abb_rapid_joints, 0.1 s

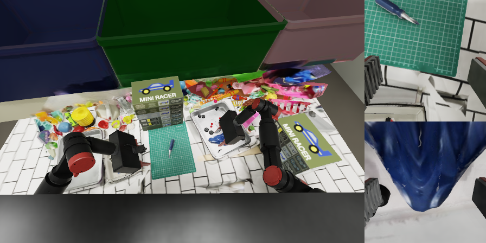R joints 130 -103 -60 -50 -10 90 68, 481 -202 31, -4 33 -94, -99 -13 -1, 70. L joints -85 -85 138 -131 -10 97 20, 339 151 151, 17 -45 -88, -94 -33 -1, 62. Torso joints 650. Base. Head 0 58. Camera 109 -1 792, 53 -1 -85, -1 -100 0
T_ROB_R: MoveAbsJ [130.3,-102.7,-60.2,-50.1,-9.6,90.4,68.0], vmax, fine, tool0;
T_ROB_R: g_MoveTo 70.0;
T_ROB_L: MoveAbsJ [-84.6,-84.9,137.6,-131.2,-9.9,97.0,19.7], vmax, fine, tool0;
T_ROB_L: g_MoveTo 62.4;
Set_torso [650.0];
Set_base [0.0,0.0,0.0];
Set_head [0.0,58.0];

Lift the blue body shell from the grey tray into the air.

T_ROB_R: MoveAbsJ [130.3,-102.6,-60.1,-49.3,-9.6,89.6,68.0], vmax, fine, tool0;
T_ROB_L: g_MoveTo 61.6;
Set_head [0.0,57.8];
